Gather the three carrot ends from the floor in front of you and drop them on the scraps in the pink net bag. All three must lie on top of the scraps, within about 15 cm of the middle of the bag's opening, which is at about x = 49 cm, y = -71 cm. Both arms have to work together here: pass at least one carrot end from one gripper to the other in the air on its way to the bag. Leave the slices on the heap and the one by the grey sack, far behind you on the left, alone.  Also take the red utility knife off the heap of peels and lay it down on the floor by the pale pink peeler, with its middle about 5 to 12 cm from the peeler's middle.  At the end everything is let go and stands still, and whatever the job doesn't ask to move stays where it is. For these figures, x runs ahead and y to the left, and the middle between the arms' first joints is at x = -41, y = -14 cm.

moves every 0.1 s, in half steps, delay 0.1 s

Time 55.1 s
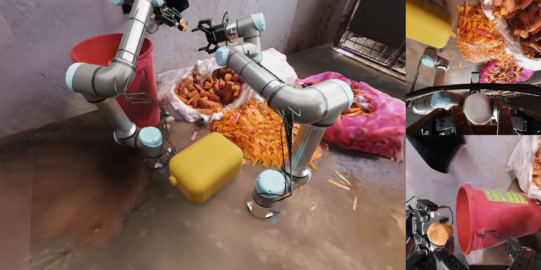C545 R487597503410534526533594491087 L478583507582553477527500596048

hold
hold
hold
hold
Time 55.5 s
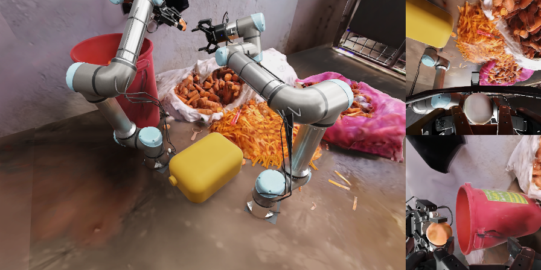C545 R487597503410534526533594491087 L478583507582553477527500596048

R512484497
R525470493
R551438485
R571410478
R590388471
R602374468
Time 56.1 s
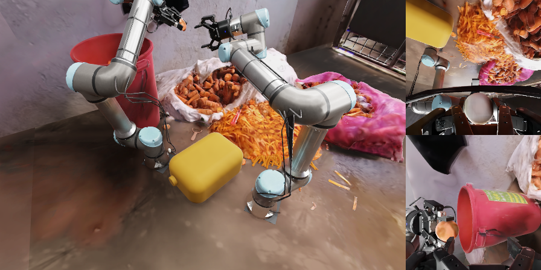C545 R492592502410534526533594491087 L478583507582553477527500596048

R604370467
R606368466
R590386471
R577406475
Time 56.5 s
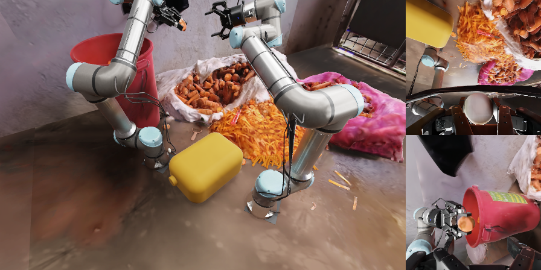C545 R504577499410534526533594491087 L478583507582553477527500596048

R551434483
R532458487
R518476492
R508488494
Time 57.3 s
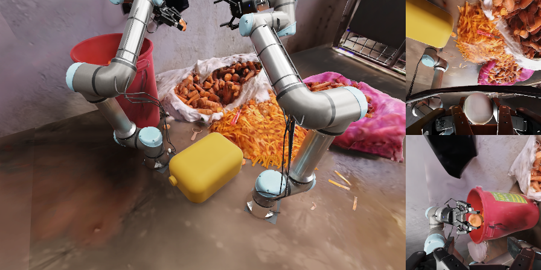C545 R512567497410534526533594491087 L478583507582553477527500596048

hold
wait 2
R494510507496500500500
R479536525486502498500
R455578550471508494500
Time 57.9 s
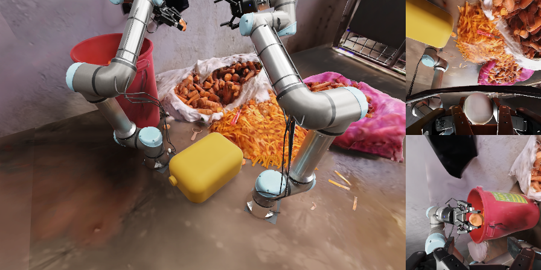C545 R512567496410534526533594491087 L478583507582553477527500596048

R424630578455512488500
R391688602439520482500
R406664583447516485500
R383706590438522480500
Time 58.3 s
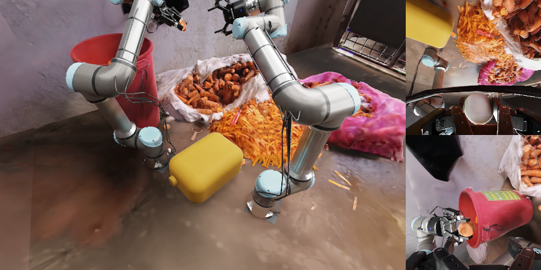C545 R504580504412541524535590474087 L478583507582553477527500596048

R361750589428526474500
R384710569441522477500
R361758567433528470500
R397696544451522474500
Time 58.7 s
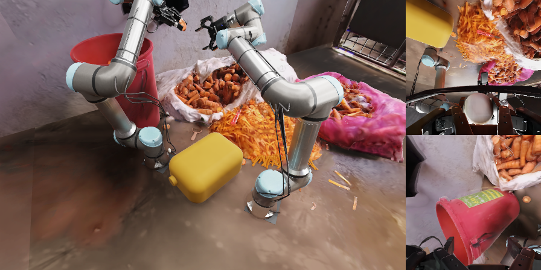C545 R490605515418555519539576448087 L478583507582553477527500596048

R375748539442528465500
R404692525456522472500
R380750518447530463500
R409696509460524470500
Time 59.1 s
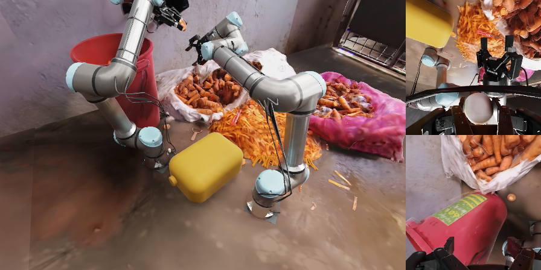C545 R476631520428568513541558429087 L478583507582553477527500596048

R388752497453530460500
R415696493463524469500
R399748478458530458500
R426692479470524468500
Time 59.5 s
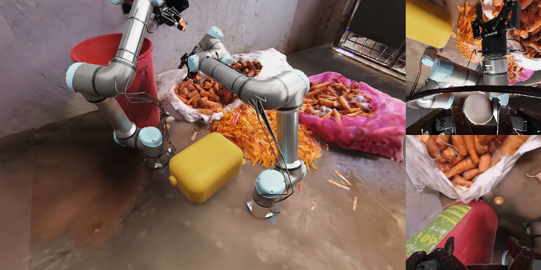C545 R464657520439579507539538416087 L478583507582553477527500596048

R415736465467530458500
R413764450467534449500
R431718455473528457500
R433732445476530454500
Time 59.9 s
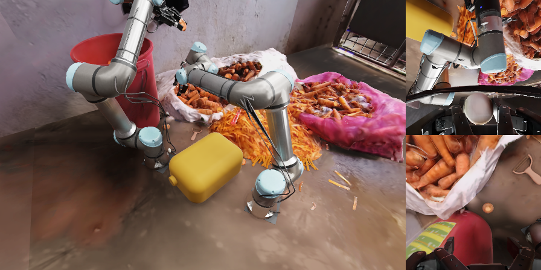C545 R456680518451587503534522408087 L478583507582553477527500596048

R443726438481530454500
R449720433483530453500
R460696437487526458500
R472652449491520467500
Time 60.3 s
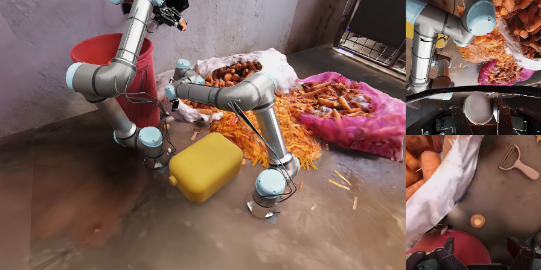C545 R447710510471596498523505403087 L478583507582553477527500596048

R481602465496514478500
R490562478498508486500
R494536487498504492500
R497520493
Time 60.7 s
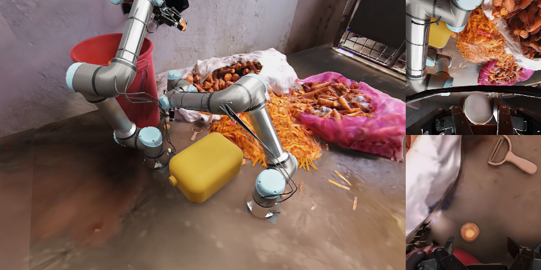C545 R444724506482598498516501401087 L478583507582553477527500596048

R500514496
R500508496
R499506498
R499504498
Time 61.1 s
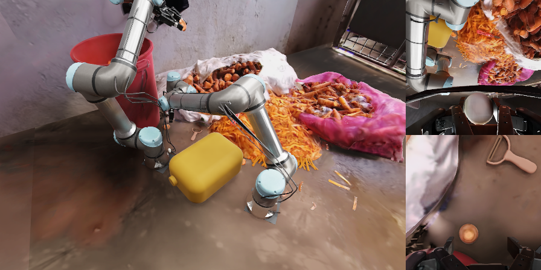C545 R444725505483598497516500401087 L478583507582553477527500596048

hold
hold
hold
hold
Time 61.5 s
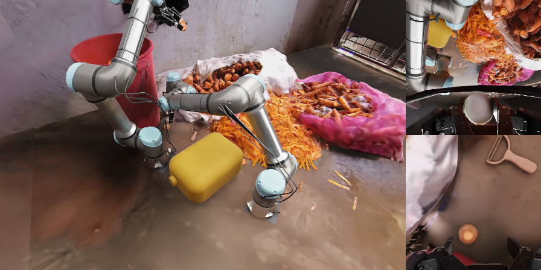C545 R444726505483599497516500401087 L478583507582553477527500596048

R495508504
R492516506
R486524509
R481528511
R478532510
R478534510
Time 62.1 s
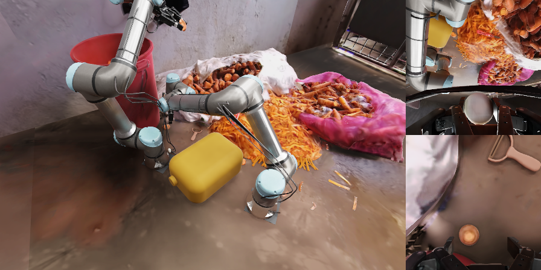C545 R443729505483599497516500401087 L478583507582553477527500596048

R478534510
R478534510
R482526508
R482524508
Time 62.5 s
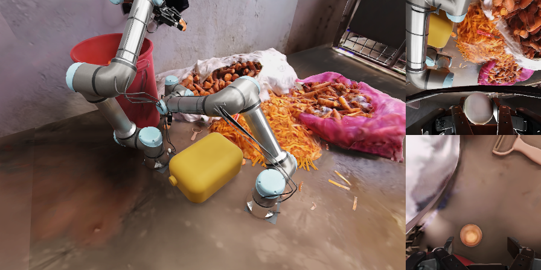C545 R440733507483599497516500401087 L478583507582553477527500596048

R484522508
R485520507
R485520507
R486520509
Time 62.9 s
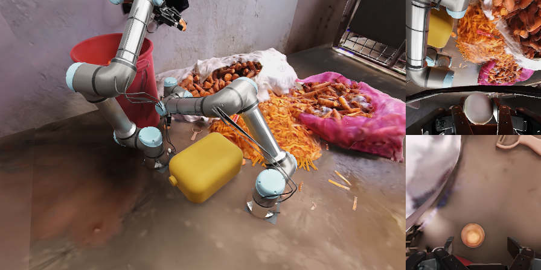C545 R438736507483599497516500401087 L478583507582553477527500596048

R488518508
R488518508
R489516505
R489514505
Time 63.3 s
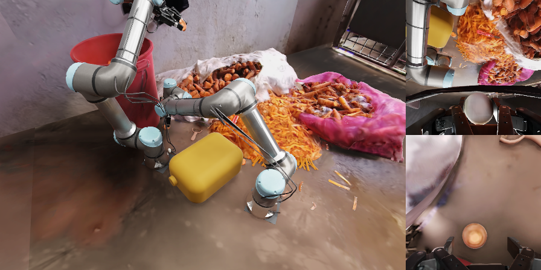C545 R437738508483599497516500401087 L478583507582553477527500596048

R489512505
R491510504
R491510504
R493508503
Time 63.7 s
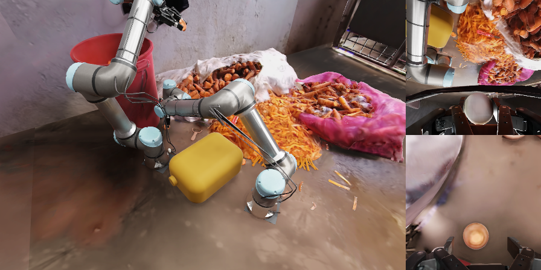C545 R436740508483599497516500401087 L478583507582553477527500596048

R493508503
R494506505
R494506505
R495506504
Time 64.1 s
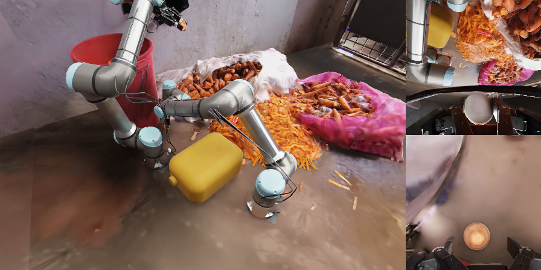C545 R435741509483599497516500401087 L478583507582553477527500596048

R495506503
R495506503
R495506503
R495506503
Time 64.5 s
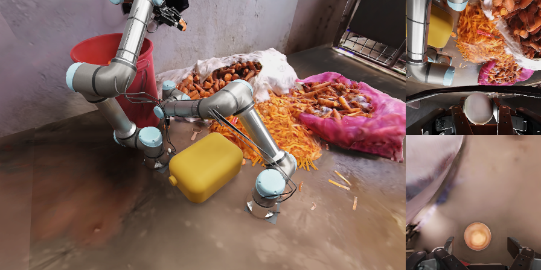C545 R435742509483599497516500401087 L478583507582553477527500596048

R495506503
R495506503
R495506503
R495504504
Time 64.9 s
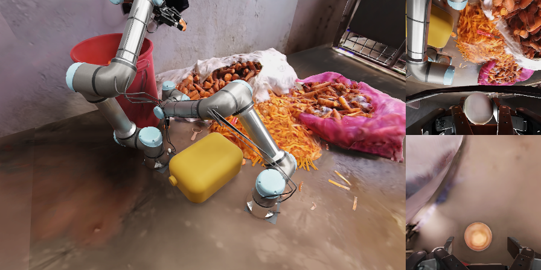C545 R434743509483599497516500401087 L478583507582553477527500596048

R495502504
R497500504
hold
hold
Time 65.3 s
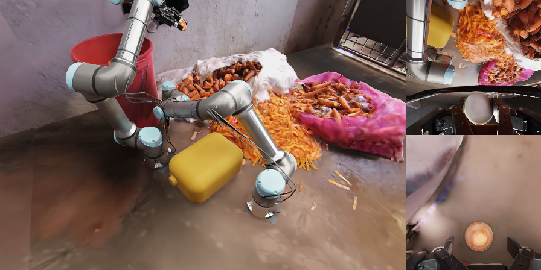C545 R434744509483599497516500401087 L478583507582553477527500596048

hold
R498502501
R498506501
R498510501
R496510500
R497512499
R497510499
R497510499
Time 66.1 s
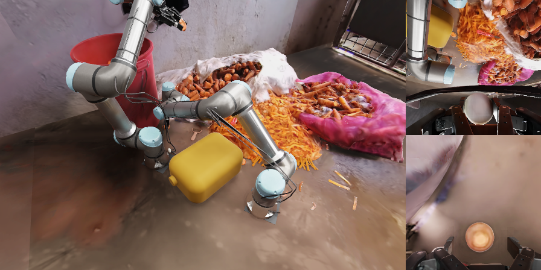C545 R434745510483599497516500401087 L478583507582553477527500596048

R497510499
R497510499
R497510499
R497508499
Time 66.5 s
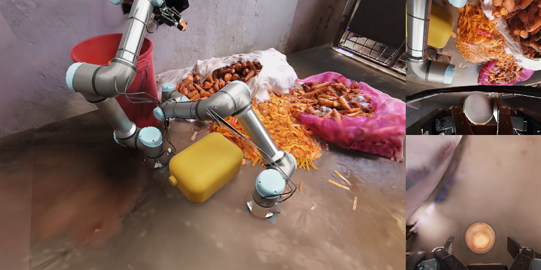C545 R433746510483599497516500401087 L478583507582553477527500596048

R497508499
R497508499
R497508499
R497508499
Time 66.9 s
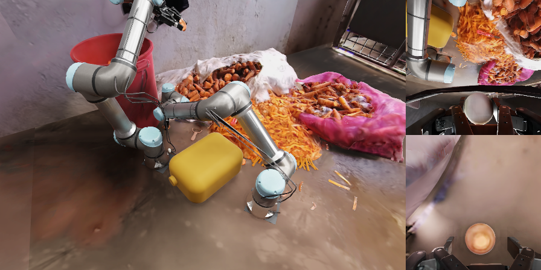C545 R433747510483599497516500401087 L478583507582553477527500596048

R497508499
R499506498
R499506498
R499504498
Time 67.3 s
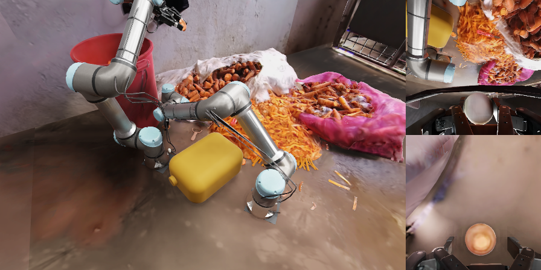C545 R433748510483599497516500401087 L478583507582553477527500596048

R499504498500500500460
R499504498500500500460
R502504499500500500460
R502502499
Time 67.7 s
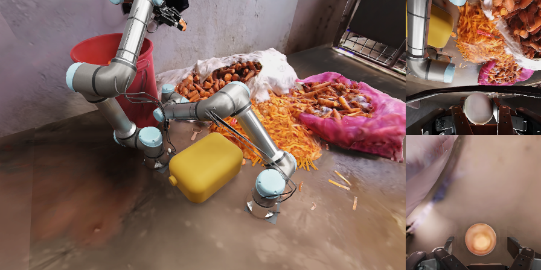C545 R433748510483599497516500401080 L478583507582553477527500596048

R502502499500500500460
R500500500500500500460
R500500500500500500460
R500500500500500500460
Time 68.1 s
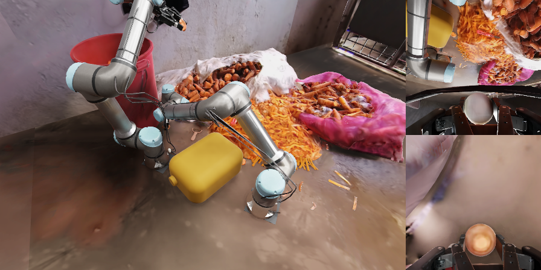C545 R433748510483599497516500401053 L478583507582553477527500596048

R502478499500500500460
R504456500
R516416497
R526378494
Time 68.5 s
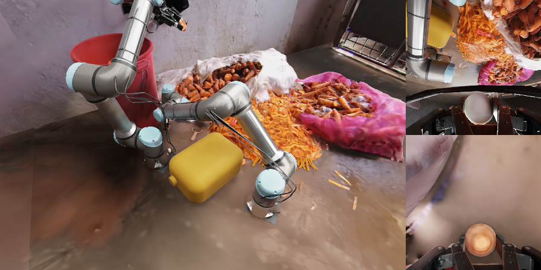C545 R433747509483599497516500401053 L478583507582553477527500596048

R550356490503510501490
R576348484505518502490
R595348478509528500490
R579384481507524501490
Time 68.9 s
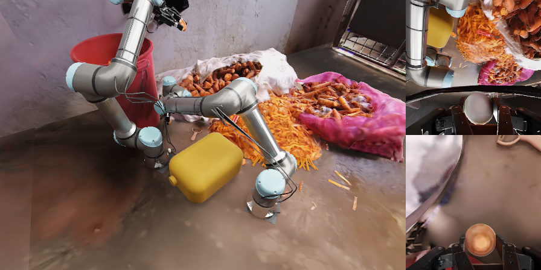C545 R438732508483599498513501401053 L478583507582553477527500596048

R587384479509528500490
R591382477509530500490
R601370475511534499490
R611360473511538499490
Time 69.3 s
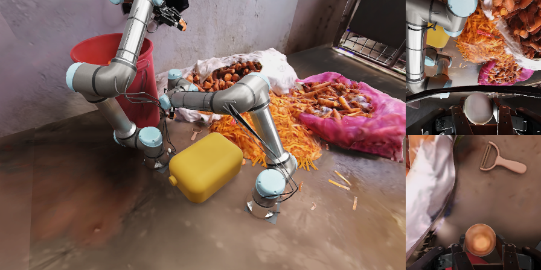C545 R448718505483599504501504400053 L478583507582553477527500596048

R587390479508530498490
R591388477509532500490
R593384477511532499490
R603372474511536499490
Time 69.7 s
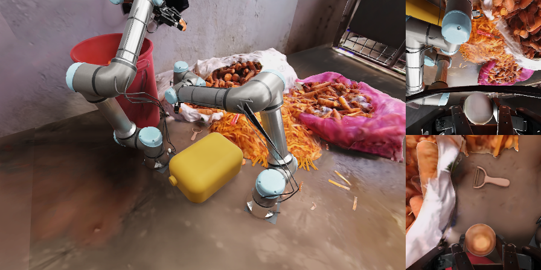C545 R460703502485598510488508401053 L478583507582553477527500596048

R613362472511538499490
R589392478509530500490
R591388477509532500490
R595386476511532499490
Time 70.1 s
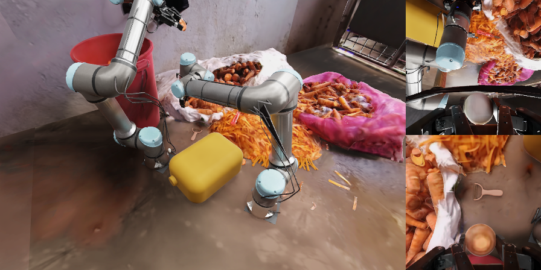C545 R471689499487598516474512404053 L478583507582553477527500596048

R605372473511536499490
R613362472511540499490
R589392478509530500490
R591388477509532500490
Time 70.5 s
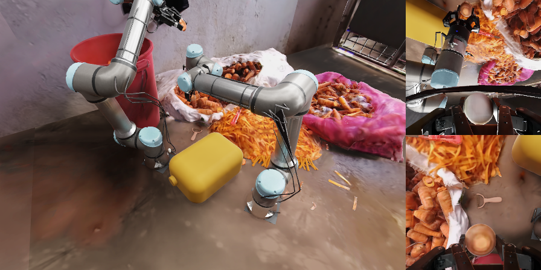C545 R483675496490597522460516410053 L478583507582553477527500596048

R595384476511532499490
R603372474511536499490
R612360470513538499490
R588390476509530500490
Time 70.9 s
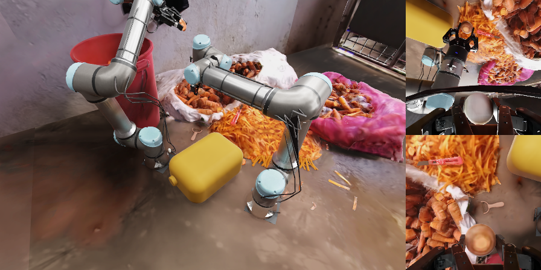C545 R494661493494596527449520417053 L478583507582553477527500596048

R592386475509532500490
R592386475509532500490
R598378474511534499490
R590388476509530500490
